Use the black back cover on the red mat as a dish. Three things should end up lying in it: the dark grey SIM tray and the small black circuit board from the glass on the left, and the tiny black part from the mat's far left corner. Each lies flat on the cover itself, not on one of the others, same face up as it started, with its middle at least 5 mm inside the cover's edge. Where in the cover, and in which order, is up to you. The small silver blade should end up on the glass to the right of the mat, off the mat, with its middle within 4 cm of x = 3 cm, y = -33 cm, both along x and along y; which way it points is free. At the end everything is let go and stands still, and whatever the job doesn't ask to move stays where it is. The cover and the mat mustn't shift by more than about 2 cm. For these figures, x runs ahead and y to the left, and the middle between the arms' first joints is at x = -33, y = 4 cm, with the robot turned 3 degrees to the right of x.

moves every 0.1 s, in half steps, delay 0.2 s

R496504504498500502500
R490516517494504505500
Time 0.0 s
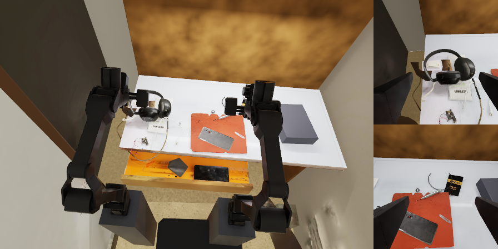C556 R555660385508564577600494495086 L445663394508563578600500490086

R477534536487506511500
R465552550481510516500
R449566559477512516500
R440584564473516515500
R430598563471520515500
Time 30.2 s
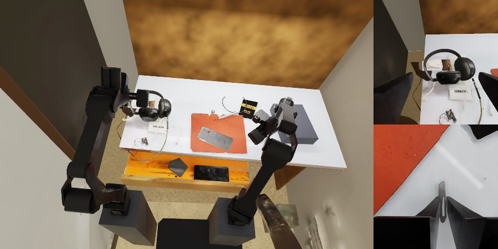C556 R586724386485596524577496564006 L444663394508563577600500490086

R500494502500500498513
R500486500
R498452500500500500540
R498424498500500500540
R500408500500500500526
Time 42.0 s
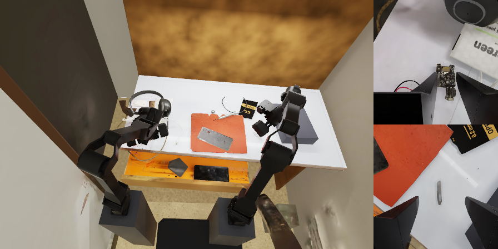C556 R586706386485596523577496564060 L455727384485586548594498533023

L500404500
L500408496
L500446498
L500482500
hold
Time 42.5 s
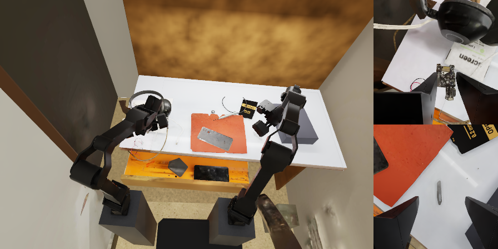C556 R586706386485596523577496564060 L455708384485586548594498533023

hold
hold
L515502507500506500500
L554504523500524500500
L610510540500544500500
L663516547500564500500
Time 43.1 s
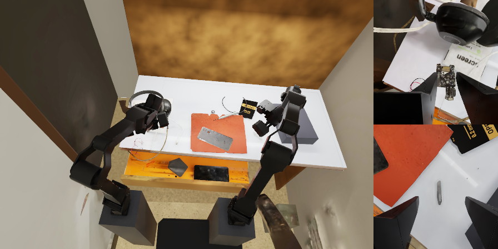C556 R586706386485596523577496564060 L459708386488586549596498528023

L699526539500576500500
L719538521500582502500
L721546497502580502500
L701548479504572500500
L658542469502556500500
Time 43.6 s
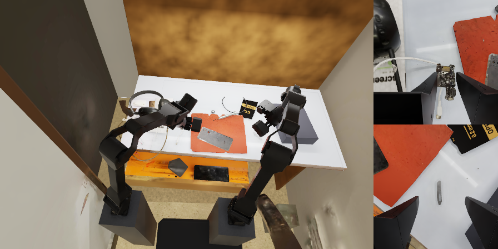C556 R586706386485596523577496564060 L502716395516587547596498471023

L596528475502534500500
L537510490502514500500
L506502499
hold
hold
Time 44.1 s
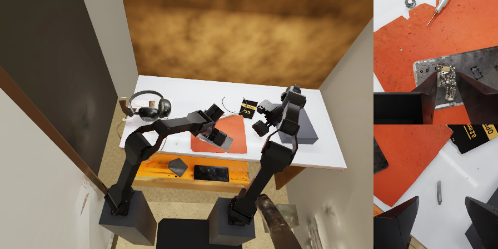C556 R586706386485596523577496564060 L529724390532586540580498440023

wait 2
L498510502
L492522505
L492522505498500502500
L496512504498498502514
L500502502500500500509
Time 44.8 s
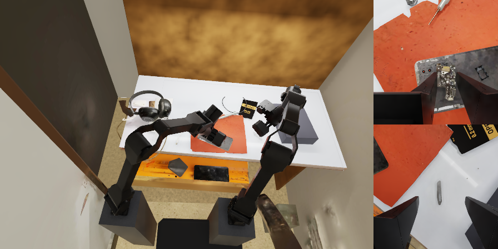C556 R586706386485596523577496564060 L528726391531586540580498441023

L500492500
L498488500
L498454498500500500532
L498424498500500500527
L498408498500500500515
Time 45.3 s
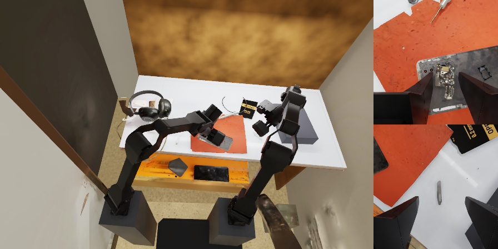C556 R586706386485596523577496564060 L528725391531586540580499441039

L498410498
L498448498
L498484500
hold
hold
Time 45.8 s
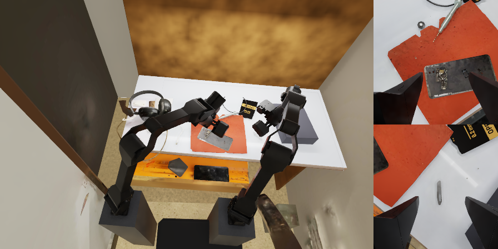C556 R586706386485596523577496564060 L528707391531586540580498441060

hold
hold
hold
hold
hold
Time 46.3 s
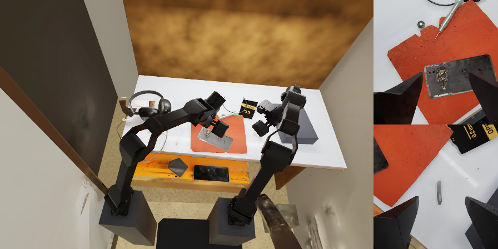C556 R586706386485596523577496564060 L528707391531586540580498441060

hold
hold
hold
hold
hold
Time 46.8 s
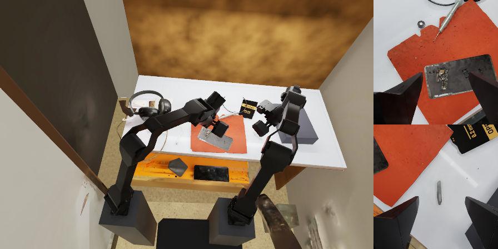C556 R586706386485596523577496564060 L528707391531586540580498441060

hold
hold
hold
hold
hold
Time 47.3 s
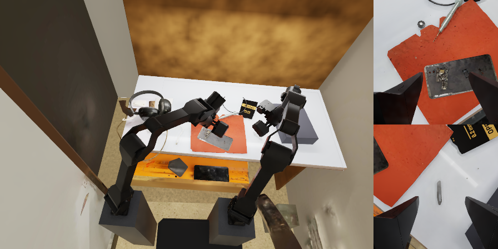C556 R586706386485596523577496564060 L528707391531586540580498441060

done
